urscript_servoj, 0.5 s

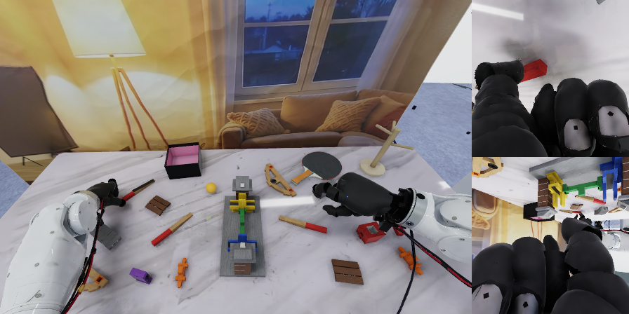R joints -20 -19 -18 -89 -34 -30 -44, 443 -211 196, 10 61 -78, -84 -37 -40, 18, tips -52 -116 189, -42 -142 197, -50 -116 104, -25 -109 113, -14 -106 107. L joints 72 -78 -106 -62 82 -3 -22, 576 414 25, 38 -33 -87, 66 75 1, 33, tips -24 116 210, -10 148 210, -23 116 122, -2 109 119, 11 106 112. Camera 164 -9 619, 72 1 -69, 0 -100 -2
servoj([-0.3553, -0.3258, -0.3211, -1.5480, -0.5874, -0.5222, -0.7684]) # right
rq_move(207) # right
set_thumb([-0.052, -0.116, 0.189]) # right
set_index([-0.042, -0.142, 0.197]) # right
set_middle([-0.050, -0.116, 0.104]) # right
set_ring([-0.025, -0.109, 0.113]) # right
set_little([-0.014, -0.106, 0.107]) # right
servoj([1.2527, -1.3638, -1.8576, -1.0903, 1.4268, -0.0463, -0.3806]) # left
rq_move(166) # left
set_thumb([-0.024, 0.116, 0.210]) # left
set_index([-0.010, 0.148, 0.210]) # left
set_middle([-0.023, 0.116, 0.122]) # left
set_ring([-0.002, 0.109, 0.119]) # left
set_little([0.011, 0.106, 0.112]) # left

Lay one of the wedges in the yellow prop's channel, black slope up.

rq_move(200) # right
set_thumb([-0.052, -0.117, 0.188]) # right
set_index([-0.041, -0.141, 0.197]) # right
servoj([1.2238, -1.3684, -1.8481, -1.0197, 1.4329, -0.0439, -0.3421]) # left
rq_move(215) # left
set_thumb([-0.019, 0.122, 0.207]) # left
set_index([-0.007, 0.140, 0.205]) # left
set_little([0.011, 0.106, 0.111]) # left
